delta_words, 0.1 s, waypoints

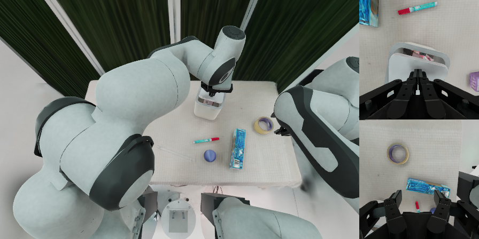R 383 594 232, 0 100 0, -3 0 -100, 60. L 155 657 411, 0 100 0, -100 0 6, 1. Camera 873, 0 92 39, 100 0 0

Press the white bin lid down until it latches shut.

R right 0 tipaway 0 open 1 L left 2 down 10 near 6 tipnear 1 close 1
